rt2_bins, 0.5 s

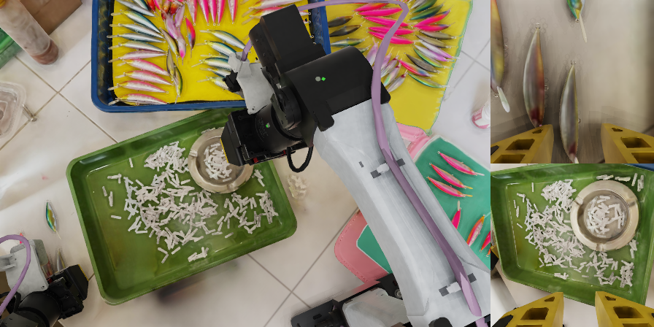R 295 -77 186, 15 41 -90, -2 -91 -42, 22. L 247 278 9, 44 -15 -89, -1 -99 16, 34. Camera 144 -16 768, 21 -9 -97, -39 -92 0

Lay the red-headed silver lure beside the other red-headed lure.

0 128 128 128 128 128 128 196 124 127 148 128 129 128 163
